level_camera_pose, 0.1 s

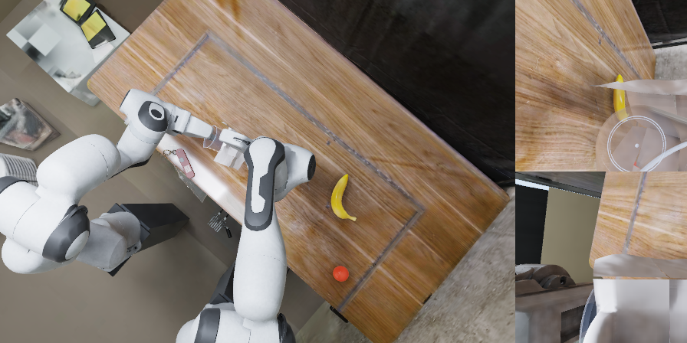R -85 1163 182, -81 48 32, 45 88 -16, 9. L -145 1240 206, 81 50 -31, 47 -87 -18, 4. Camera 1456, 0 100 8, 100 0 0
R479791296419548532545588484009 L464810302581550469547413482004

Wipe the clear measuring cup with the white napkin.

R483794294418548531545587483000 L464810302581550469547413482000
